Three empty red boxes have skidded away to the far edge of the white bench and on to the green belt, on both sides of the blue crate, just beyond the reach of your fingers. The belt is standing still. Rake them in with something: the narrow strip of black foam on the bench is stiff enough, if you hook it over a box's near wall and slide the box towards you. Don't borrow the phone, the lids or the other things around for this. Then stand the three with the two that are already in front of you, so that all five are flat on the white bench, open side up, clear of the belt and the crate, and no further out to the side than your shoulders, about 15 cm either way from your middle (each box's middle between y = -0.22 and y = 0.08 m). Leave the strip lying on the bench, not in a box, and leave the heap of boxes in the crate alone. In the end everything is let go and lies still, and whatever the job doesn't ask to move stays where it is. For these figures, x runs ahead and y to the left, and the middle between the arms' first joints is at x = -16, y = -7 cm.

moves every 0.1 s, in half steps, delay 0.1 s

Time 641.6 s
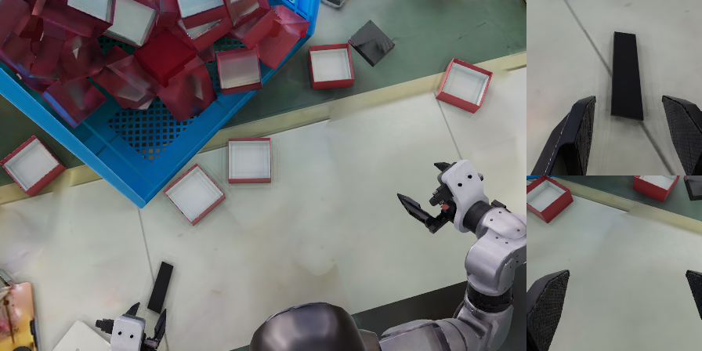C574 R562696304448558563577500564082e584695246 L448733251518558579598498479047e468696181

L503496503
L503494503
L503494503
L503494503
L503494503
L503494503
L503496503
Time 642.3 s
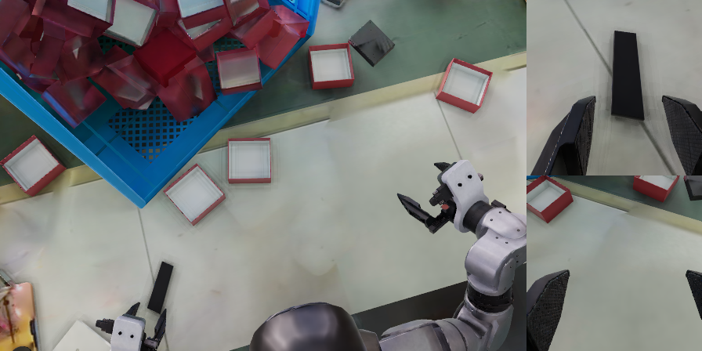C574 R562696304448558563577500564082e584695246 L448733252518558580598498479047e468696181

hold
hold
hold
L502514502
L502530502
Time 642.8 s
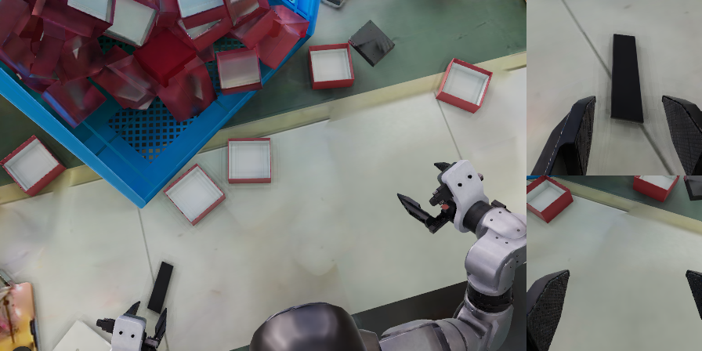C574 R562696304448558563577500564082e584695246 L448733252518558580598499478047e468697181

L501542504498502500500
L501542504
L500528502500502500460
L500514500500500500460
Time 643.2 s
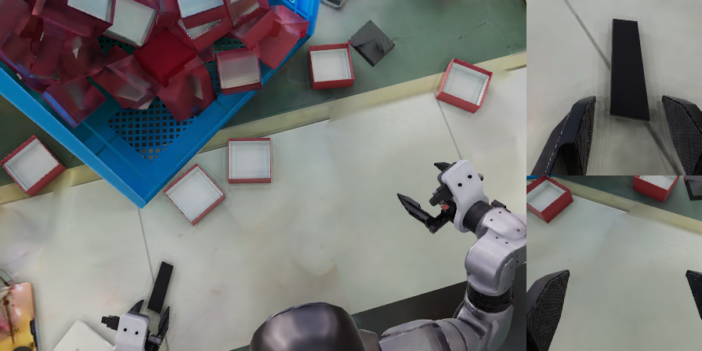C574 R562696304448558563577500564082e584695246 L448739253519558579597499478041e468699183

L500504500500500500467
L502500502500500500479
L500500502500500500479
L500500502500500500479
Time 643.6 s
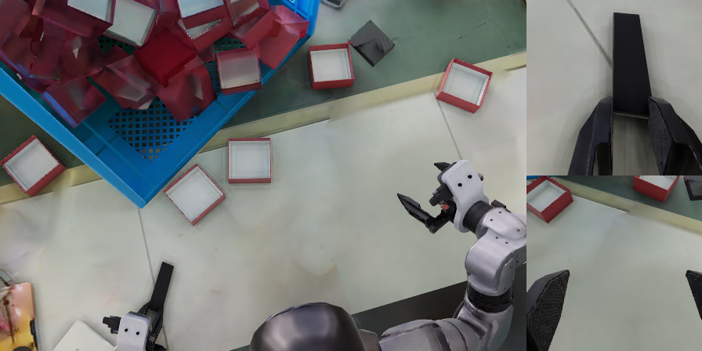C574 R562696304448558563577500564082e584695246 L448740252519558579597499478021e468699183

L500478502
L500456502
L491432504501500506490
L486422509503502513490
L472432514504502528490
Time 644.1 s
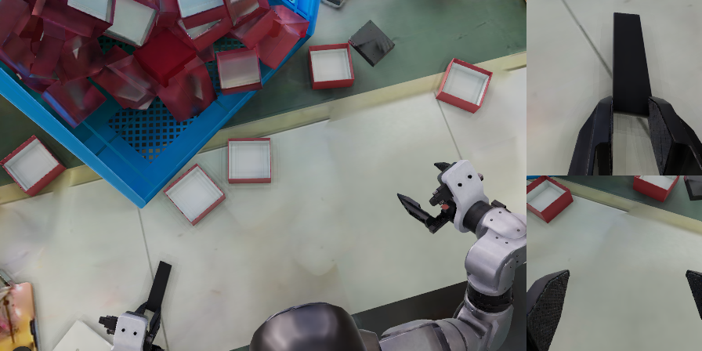C574 R562696304448558563577500564082e584695246 L448731253517559579597503477021e467696181

L463448518506502538490
L455460518506502546490
L453464516505502550490
L453464518505502550490
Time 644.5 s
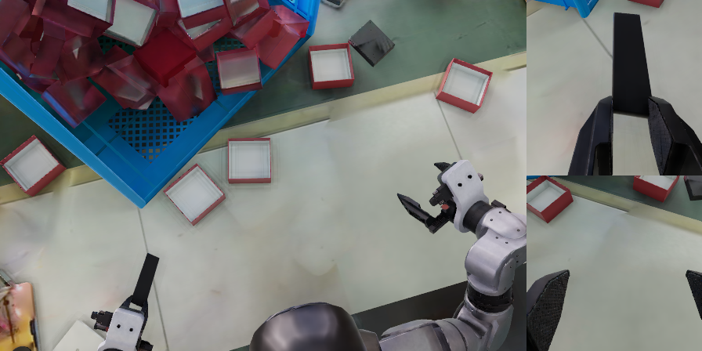C574 R562696304448558563577500564082e584695246 L442724256504559581594526476021e465694181

L455464518505502550490
L455464518505502550490
L456462521505504550490
L456462521505504550490
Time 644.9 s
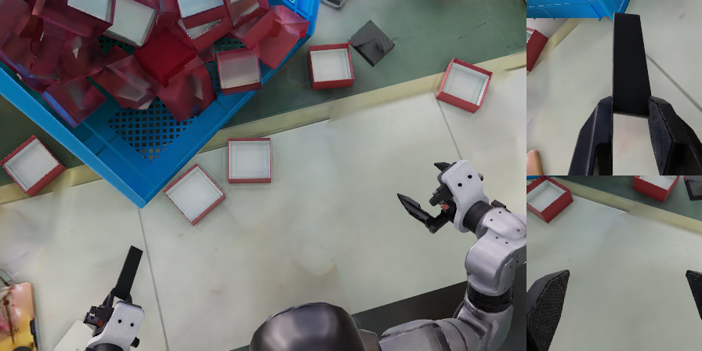C574 R562696304448558563577500564082e584695246 L435720258491557582584548476021e463693181

L454462520505504550490
L455464518505502550490
L454464520505502550490
L446470529501500549490
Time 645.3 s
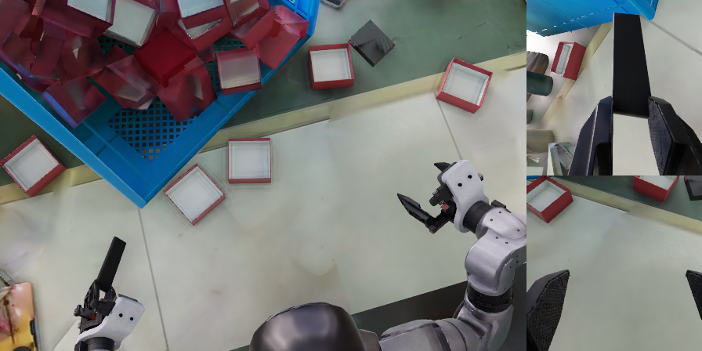C574 R562696304448558563577500564082e584695246 L428714261478550584566571476021e460693183

L440476538499498549490
L434484544495494542490
L430492546492490535490
L430498548489488530490
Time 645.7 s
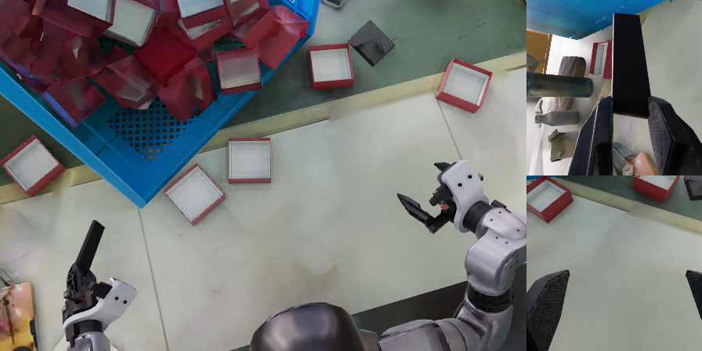C574 R562696304448558563577500564082e584695246 L419710269465542584546586475021e453693188

L428504547488486526490
L430506548486486524490
L430506548487486522490
L430506548487486522490
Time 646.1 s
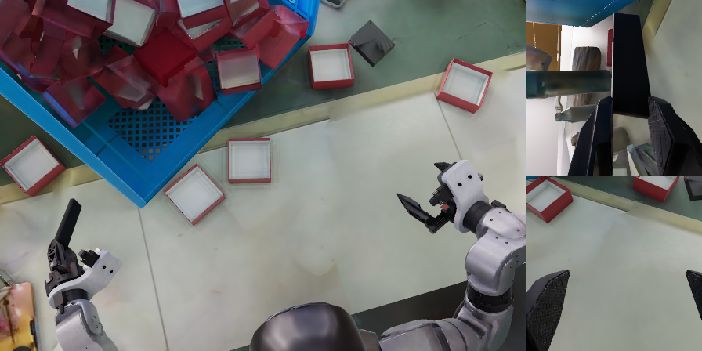C574 R562696304448558563577500564082e584695246 L409711278455542579534590472021e446693199

L428504547487486522490
L427504549486486524490
L430504548486486524490
L449502527490490516490
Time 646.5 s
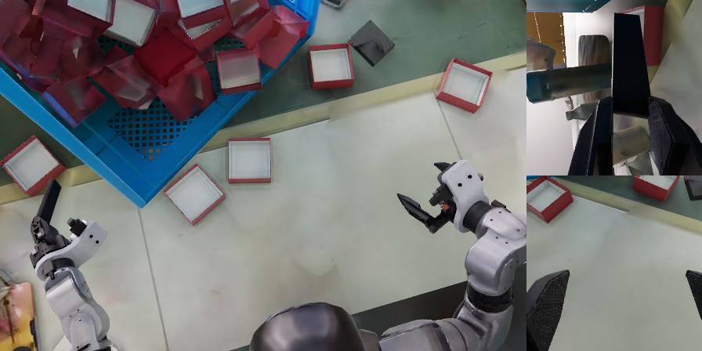C574 R562696304448558563577500564082e584695246 L397712289445541572525591468021e441693213

L456500523491492514490
L459494528493492515490
L456486533494492515490
L466494521495494511490
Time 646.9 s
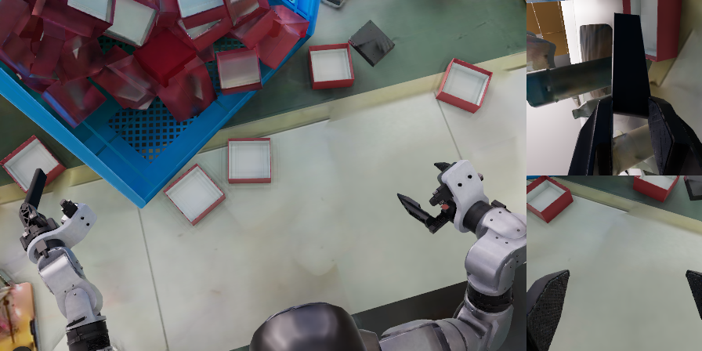C574 R562696304448558563577500564082e584695246 L392714294440541569521591464021e440692221

L470494516498494510490
L476488517500496510490
L476484517500496510490
L478484515500496508490
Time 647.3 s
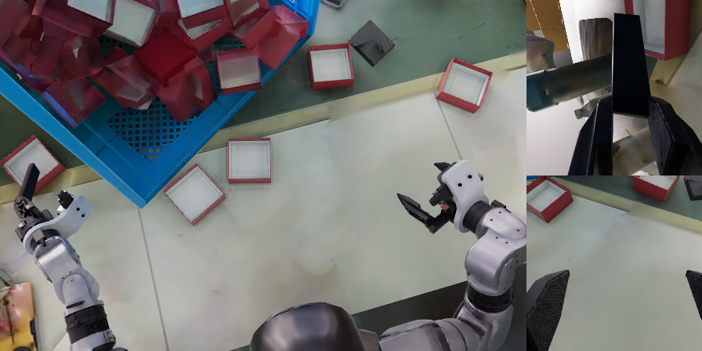C574 R562696304448558563577500564082e584695246 L388715297437540566518591461021e440691227

L482484514501496506490
L482484514501496506490
L482482514500498508490
L484482515500498508490
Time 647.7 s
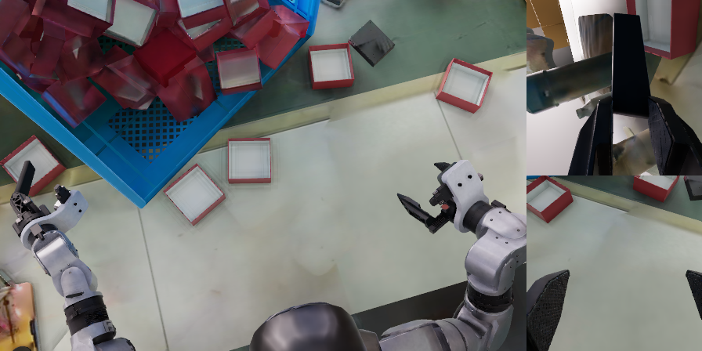C574 R562696304448558563577500564082e584695246 L386716298435540564517590460021e441690230

L487482511503498507490
L491480510
L492478508
L494476509
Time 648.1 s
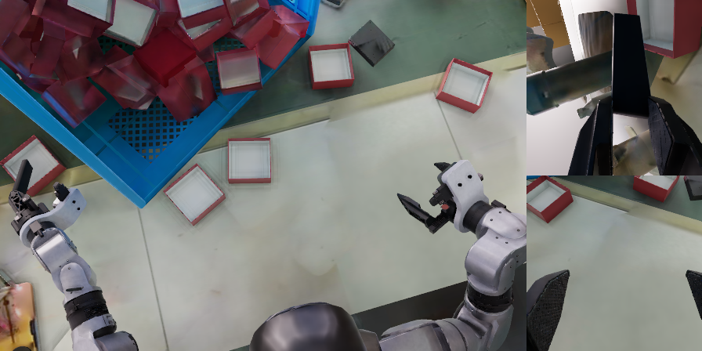C574 R562696304448558563577500564082e584695246 L385716299434540563516590460021e441690232

L494476509
L496476509
L496476509
L496476509
L496476509
L496476509
L495482505
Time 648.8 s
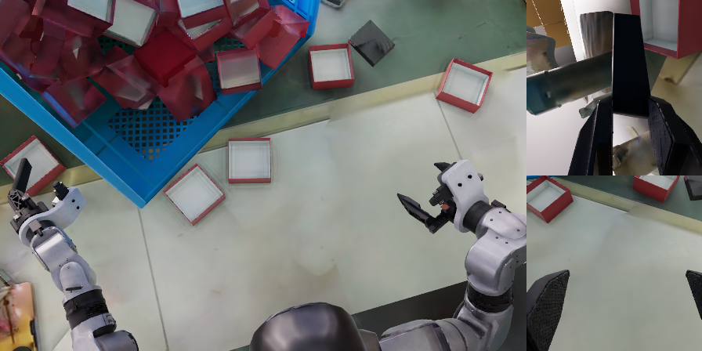C574 R562696304448558563577500564082e584695246 L385715299434539564515591460021e441690232

L495488503
L496492501
L496494499
L496496499
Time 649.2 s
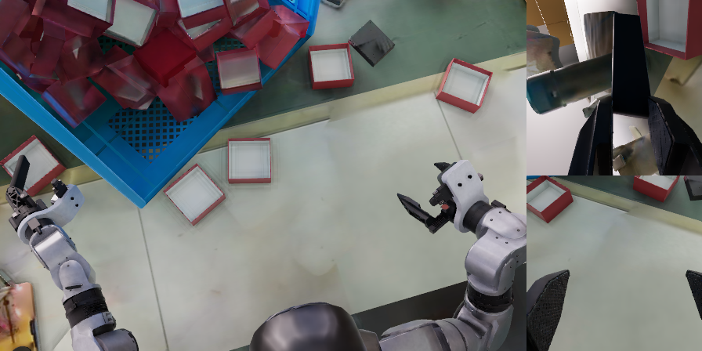C574 R562696304448558563577500564082e584695246 L384714300433538564515591461021e441689233

L496496499
L496496499
L498496500
L498496500
L498496500
L498496500
L498496500
L498496500
L498496500
L496500499492504508490
L496506501482508514490
L495512503474514523490
L496518501469516526490
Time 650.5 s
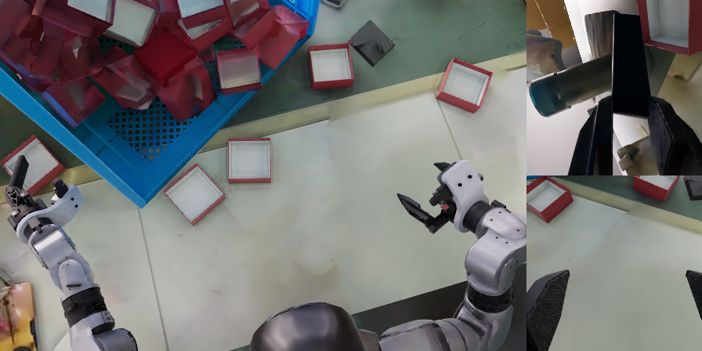C574 R562696304448558563577500564082e584695246 L384714300433538564506589454021e441688234

L496522501469516528490
Re510488490 L498522502467516527490
Re513488489 L498524502467516527490
R498498500 L502528502467518527490
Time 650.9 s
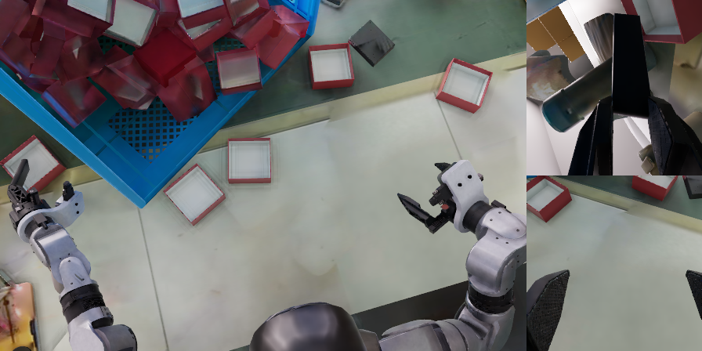C574 R562697304448559562577500564082e584695246 L383716301433538564486578439021e441687236

R498494502 L502528500469516526490
R502496502 L505528503472514522490
L509522490473510502490
L510516476473506484490
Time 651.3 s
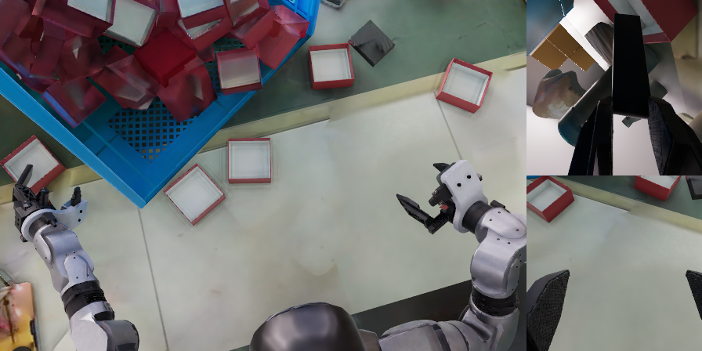C574 R561697304448558562577501564082e585694245 L382719301433540563472565430021e441685236

L512506464472504469490
L518506459472502461490
Re508492494 L534506450477500458490
Re508492492 L551506446483500459490
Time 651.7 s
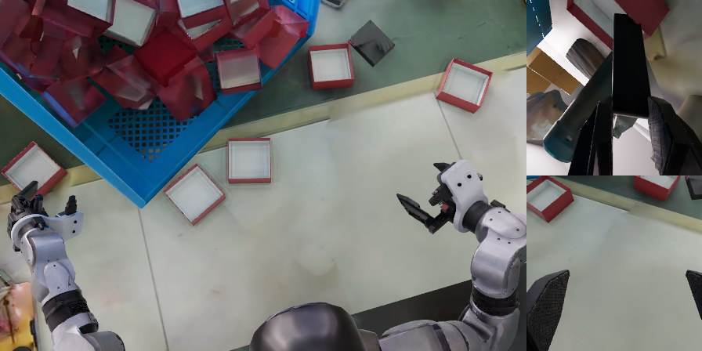C574 R562697304448558563577500564082e585693245 L384719293443561555482555419021e437681230

L567500450493500466490
L573496457502500472490
L572490461508498475490
L570486463510496476490
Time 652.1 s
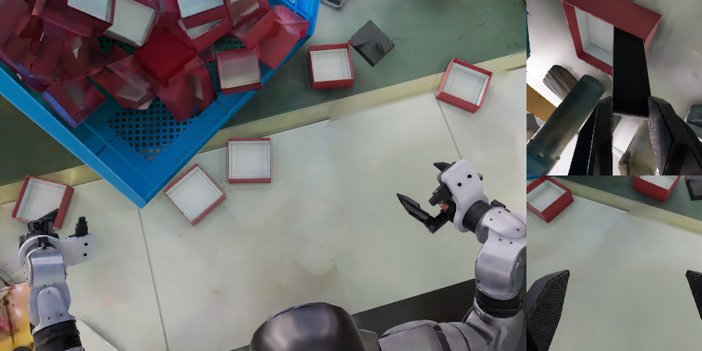C574 R562696304448558563577500564082e586693244 L396722282454573551490553416021e435679218

L568484462510496476490
L566486462510496476490
L564484461509494477490
L564482463509494477490
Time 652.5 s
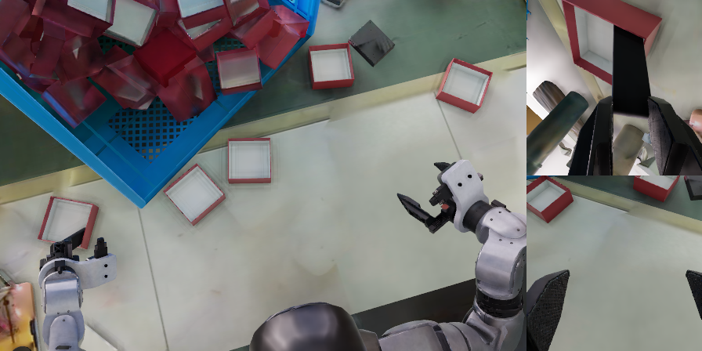C574 R562696304448558563577500564082e586693244 L406723273463578550497553415021e435675208

L563480465511496480490
L561480467511496480490
L564482472512502482490
L567488474512506482490
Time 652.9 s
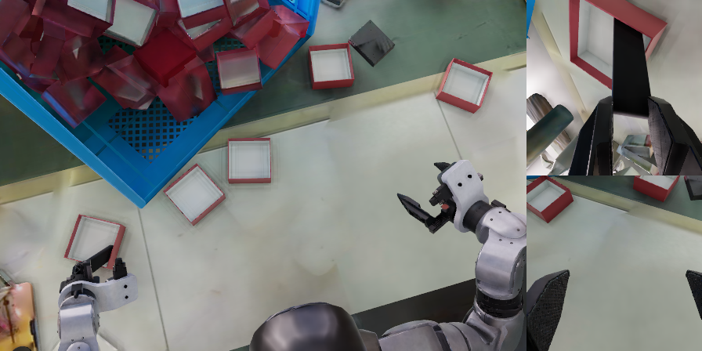C574 R562696304448558563577500564082e586693244 L419723265472581552505555417021e438673198

R485506494506490499467 L571492484512516484490
R469510491511478496467 L576496493513524487490
R452516487517466496480e492516473 L578500499515530489490
R442518485520460494500 L580506498515532489490
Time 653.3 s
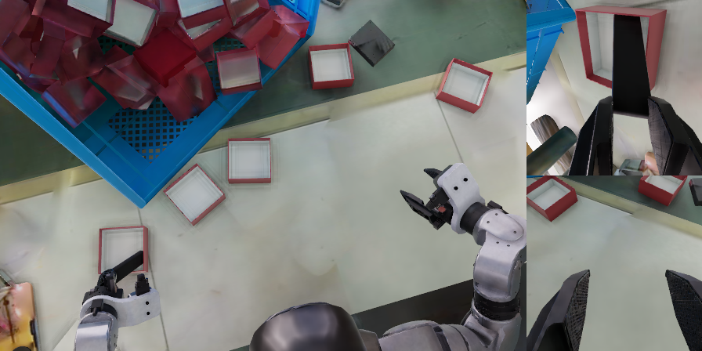C574 R559698303443556561571495571050e585695242 L434722263488578561501562421021e442675191

R438518484521458497500 L582508498513534489490
R438516484522458495500 L585514497511534488490
R439518482522458495500 L587516497509532486490
R440522482522458495500 L587518495509532486490
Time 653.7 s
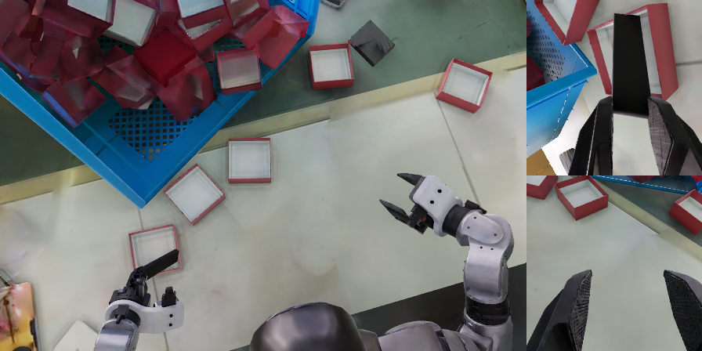C574 R550701301432551553554485583050e584697239 L446722265504573568489568428021e443676189

R440522482522458495500 L589516498509532486490
R441524480522458493500 L589518498507532485490
R441524480520458494500 L581518496506528485490
R441522480522458495500 L573520494505524487490
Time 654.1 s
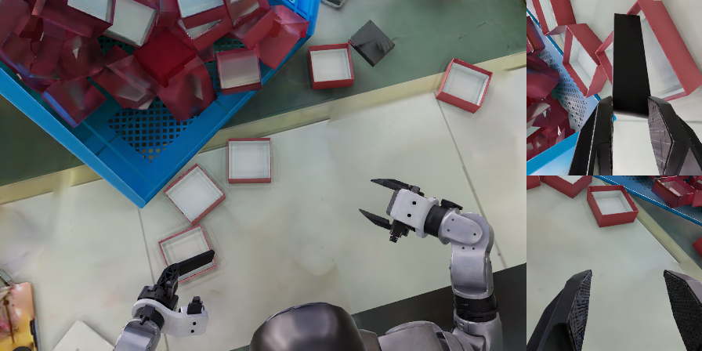C574 R541704298422547542532473591050e582699238 L461723267522566571480575437021e443678190

R441522480522458495500 L541496491500514490490
R439522478522458495500 L515472489497506493490
R439522478520458494500 L494444492495500493490
R439524478520458494500 L488428499496498491490
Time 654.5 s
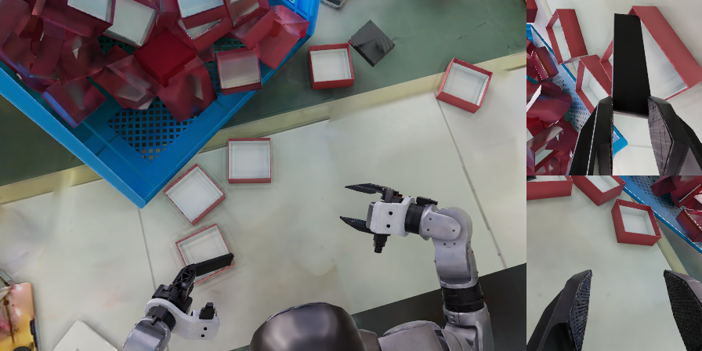C574 R532708295415545529509460591050e580701240 L467721266531564570476577440021e442678192

R439524478520458494500 L506448508493494476490
R438524476520458494500e491502531 L526474514488492462490
R440524476520458494500e490500533 L537498517484490453490
R440524476519458496500 L538514513478488452490
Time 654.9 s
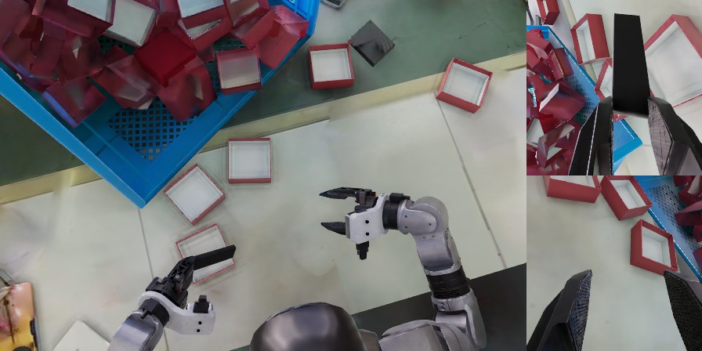C574 R521712292412547512484448584050e577702245 L470712270540560569488578438021e440676194

R434518473517464498500 L538518513476486451490
R435516471513470499500 L537518510478488454490
R448510476509480498500 L526518504481490465490
R453504479504488499500 L522516501483490467490e499514512
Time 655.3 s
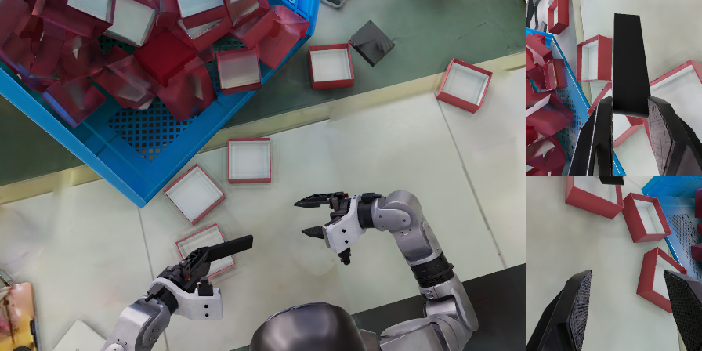C574 R512715289412548500469442575050e574703250 L476713273551556566509573432021e438678200

R459500480 L521512505484492470490e499516512
R459494480 L521510505486492472490
R465494484 L518512504487492476490
R472494487 L511512498489494483490
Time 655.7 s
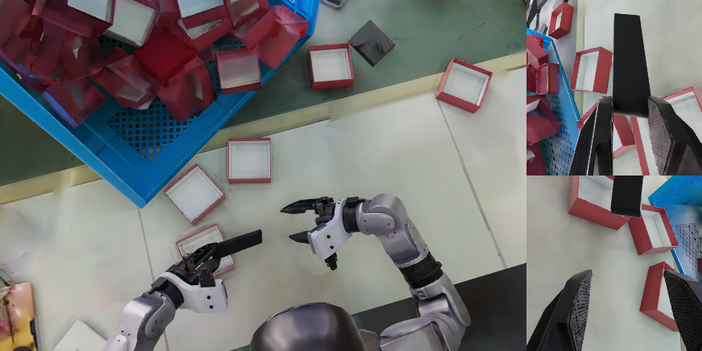C574 R508716287413549499467442575050e572704250 L480713275555552565519568429021e438681202

R481494492 L510510500491496484490
R487492493 L510508500491496484490
R489492493 L514506501490496481490
R489492493 L514508501490496481490
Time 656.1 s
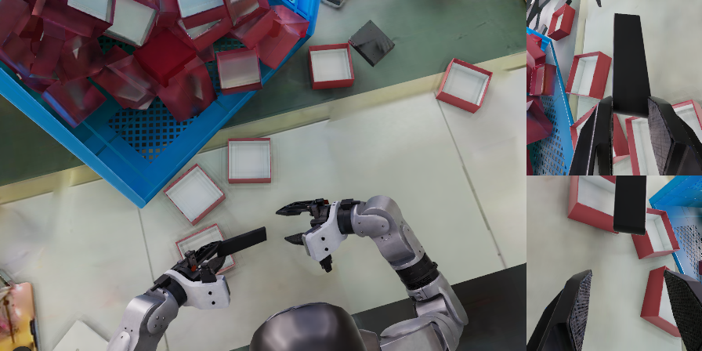C574 R506716286413549499467442575050e571705250 L482714275558550565525565428021e438683203

R489492495 L514508501490496481490
R489492493 L512508501491496484490
R489494493 L509506498492496488490
R489494493 L505506497494498492490
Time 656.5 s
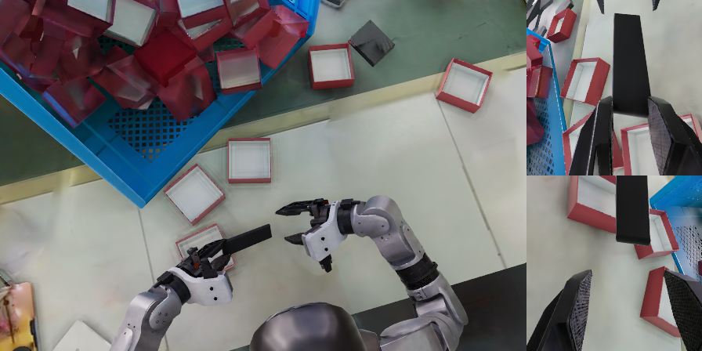C574 R506716286413549500467442574050e571705250 L484714276560547564530561427021e439686204

R491494494 L503504497495498493490
R491494494 L503502497495498493490
R491494494 L503504497495498493490
R491494496 L503504497495498495490
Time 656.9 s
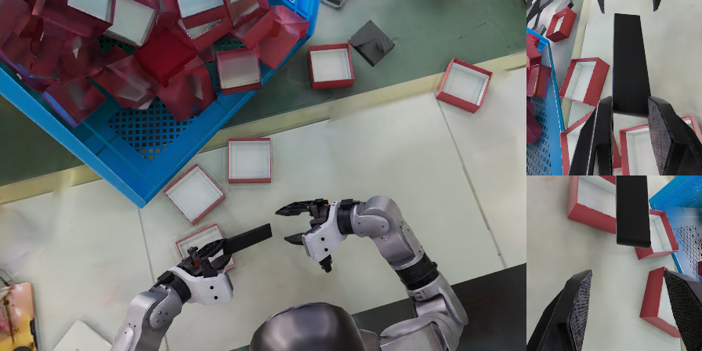C574 R506716286413549500467442574050e571705250 L484714276561547564531560426021e439686205

R491494496 L503504497497498495490
R493494496 L501504496
R493494496 L503502495
R493494496 L503502495
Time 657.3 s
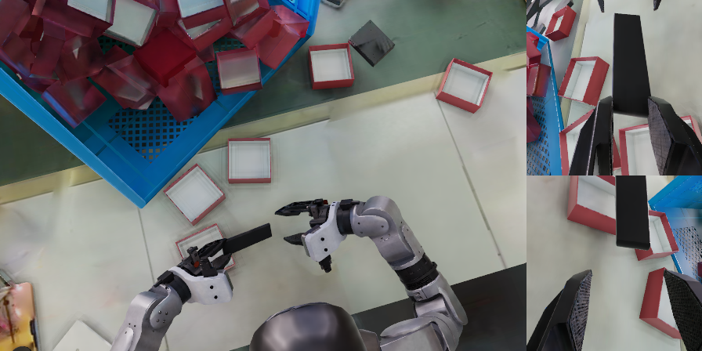C574 R506716286413549499467442574050e571705250 L484714277560547564531560426021e439686205

R493494496 L503502497
R493494496 L503502497
R493494496 L501502496
R495496497
R497498497
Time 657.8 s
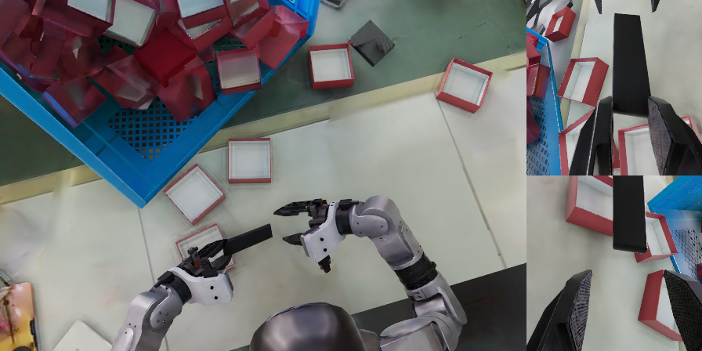C574 R505715286412548499467441574050e571705251 L484714276561547564531560426021e439686205

hold
hold
hold
hold
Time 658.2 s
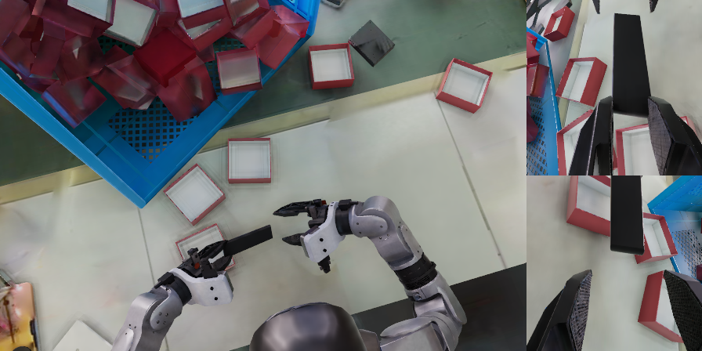C574 R505715285412548499467441574050e571705251 L484715276561547564532559426021e439686204

hold
hold
R485502493500500500492
R468502487500500500492
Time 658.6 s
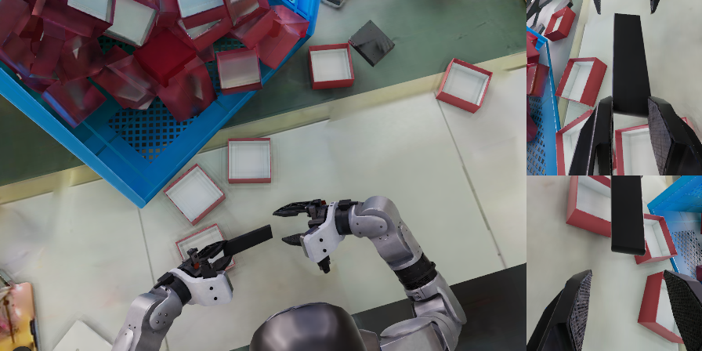C574 R504715285412548498467441574046e570705251 L484714276561547564533558426021e439686204

R460502485502500500495
R460504485
R476504490500500498460
R489504495500500498460
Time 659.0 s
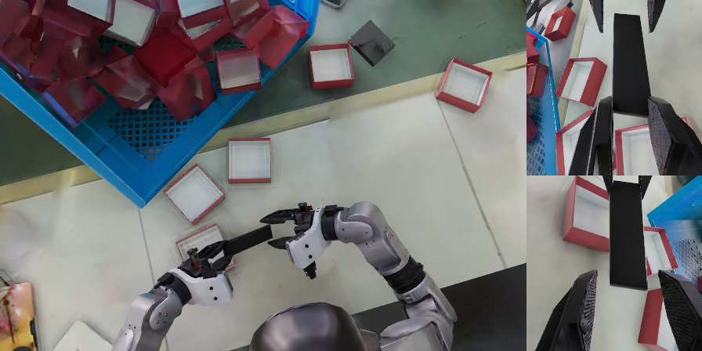C574 R498715283412547498467441574035e568707251 L484714276561547564533558426021e439686204

R498502500500500498472
R500502498500500500482
R500502498500500500482
R500502500500500500482
L502500500500502500526
L502500500500502500526
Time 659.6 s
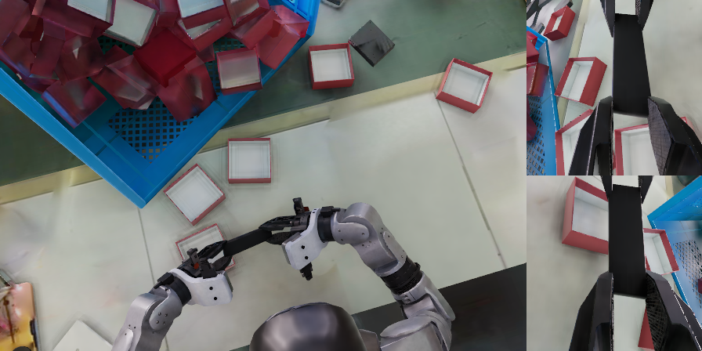C574 R498715282412547499467441574018e567707251 L484715276561547564533558426025e439686204

L500500500500500500521
hold
hold
hold
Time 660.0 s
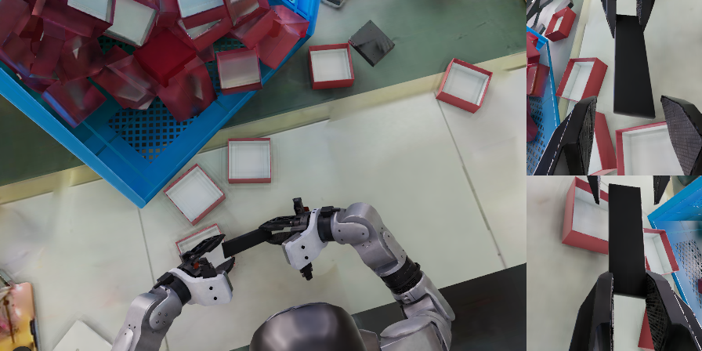C574 R498715282412547498467441574018e568707251 L484714276561547564533558426046e439685203

hold
R521500509 L486496491
R541502518 L472492479
R561498528500504498490 L453484471498498498537
R569492532502508498490 L445476473501492496537
R572488537505514495490 L449474482498482491524
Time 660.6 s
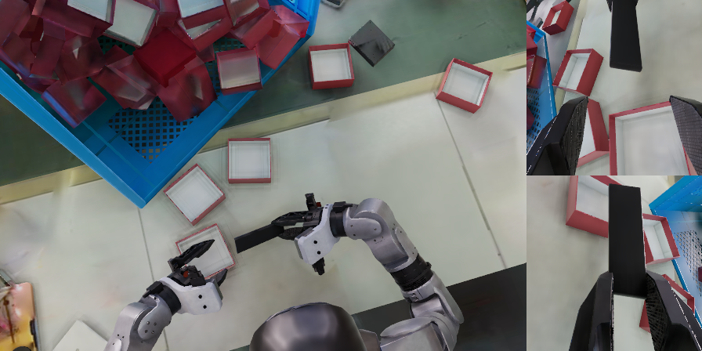C574 R506716286413549501467441574018e571705250 L478714270560548564536555425077e440681198

R573486539508518494490 L455474490496474489505
R573486541510520490490 L460476495495468487500
R574484544510522490490 L460478495493466486500
R574484544511524488490 L460482497493464484500
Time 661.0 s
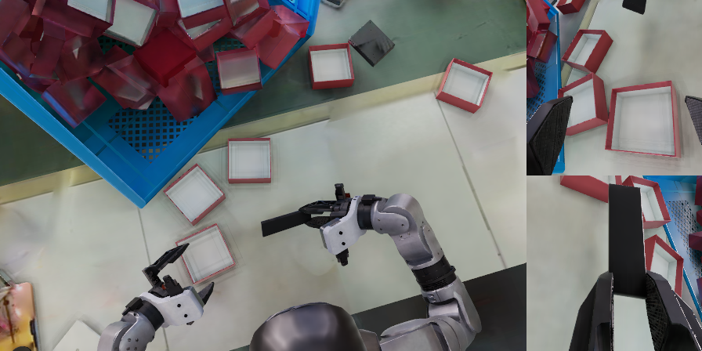C574 R517715292416554511471439574018e576702248 L471711268553547570551549429081e442677192

R574484544511524488490 L460484495491464484500
R574484544511524488490 L464486494491466486500
R576484546511526488490 L466486494491468488500
R578486546511526486490 L478490497495480493500
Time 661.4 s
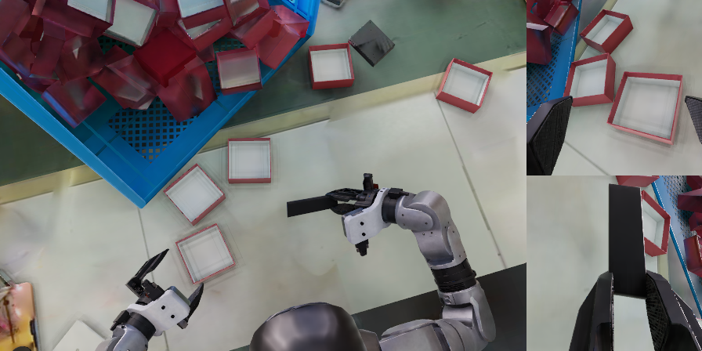C574 R530714299424559527477437574018e581698247 L465708267541546579571539441081e445675187

R578486546513526487490 L488496499497490495500
R579488549514528485490 L496500501
R581488549514528485490 L496502499
R581486549514528485490 L496504499
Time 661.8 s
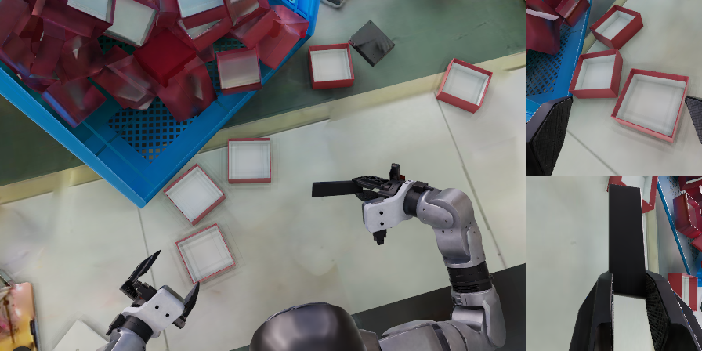C574 R540713305432562539482434573018e583696246 L464708267539546580574537443081e446675185

R581486547514530485490 L498504500
R581488549514530483490 L498504498
R583488550514530483490 L498504498
R585488550514532483490 L498504498
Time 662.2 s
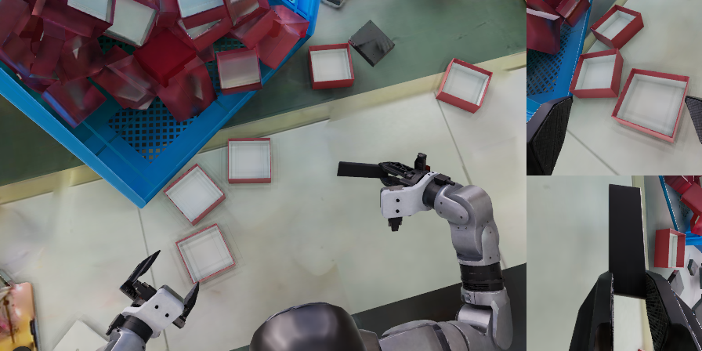C574 R554712314447565555488430571018e584694246 L464708267539546580574537443081e446675185

R583486550516532483490
R583486552517532481490 L498504500
R583486552517534481490
R584488552515536479490 Le495488503
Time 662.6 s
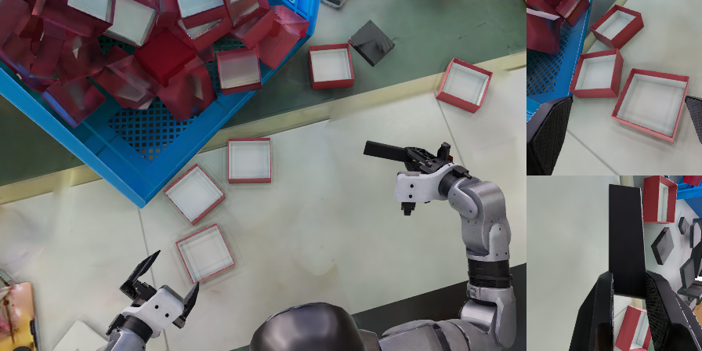C574 R564711321461564566492426567018e585693247 L464708267538546580574537443081e446675185

R584488552517536479490 L498504498e495486503
R583490552517536477490
R581494549516538477490
R581494551516540477490
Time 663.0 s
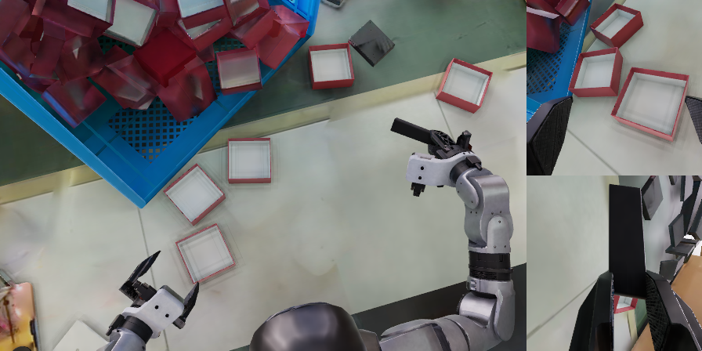C574 R576711330482561578497421561018e584693250 L464708267538546580574536443081e445673186

R583496552517542477490
R581500551518542475490
R579504551516540475490
R556500533510528482490
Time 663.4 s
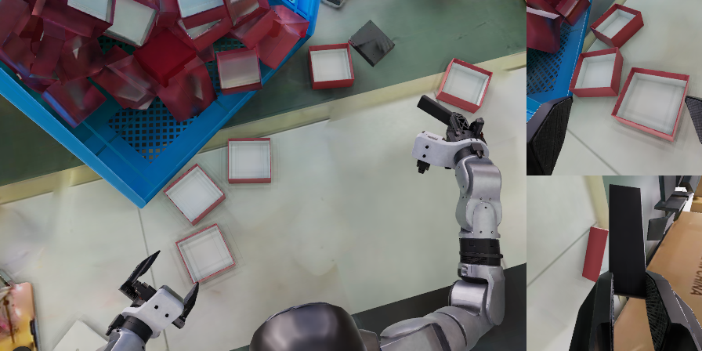C574 R587712339507553585499415553018e582693255 L464708267538546580574536443081e445673186

R551502526507524485490
R547498527509522486490
R546496531509524486490
R539498519507520487490
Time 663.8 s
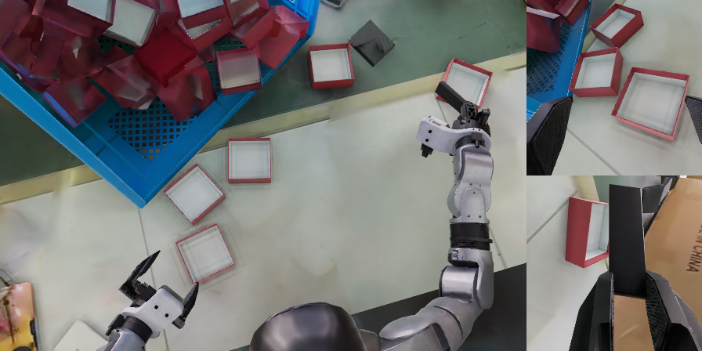C574 R594713345522547585499413549018e578693261 L463708267538546580574536443081e445673186

R533498516505516489490
R529494515506514491490 Le495488503
R527492514506512491490 Le495488505
R524494512504510493490
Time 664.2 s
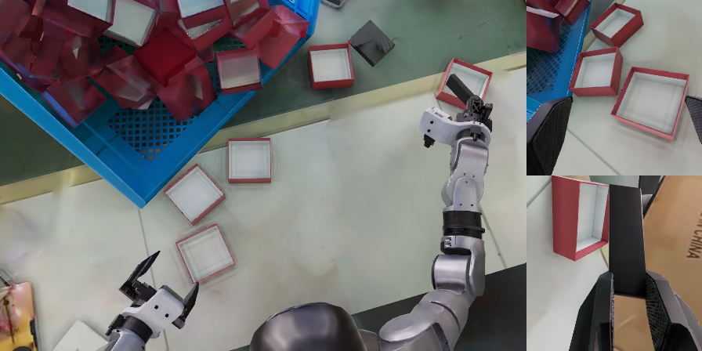C574 R598714349532544584499411546018e575692265 L464708267538547579574536443081e445672186

R522492511504508493490 L498496502
R518492510506508493490
R518492510506508493490
R518490510506508493490
